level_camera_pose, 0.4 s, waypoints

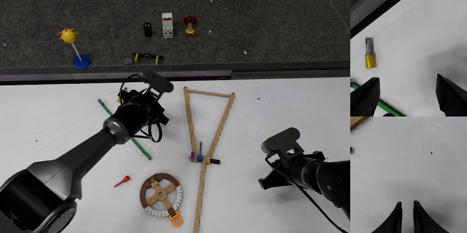R 256 585 179, -4 91 42, 90 -14 40, 8. L -96 616 373, -15 82 55, 83 41 -38, 58. Camera 710, 0 88 48, 100 0 0
R564646295496591542590486540008 L476654343485582555583541462058

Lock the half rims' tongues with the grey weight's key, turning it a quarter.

L471644358483568571595531493058
